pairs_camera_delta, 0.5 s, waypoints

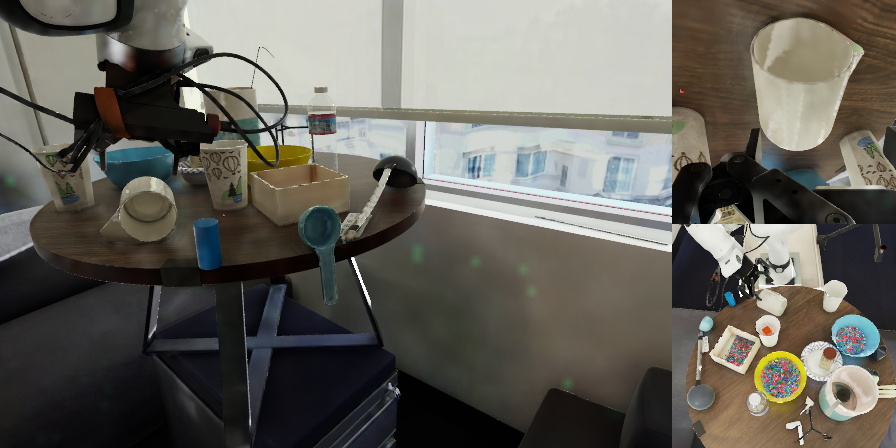R -284 -79 580, -36 62 70, -90 -2 -44, 88. Camera 234, -3 -93 -36

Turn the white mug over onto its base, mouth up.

position x=-5 y=+44 z=+32 rotation rx=-0.3 ry=-0.4 rz=-0.1 grip=+1
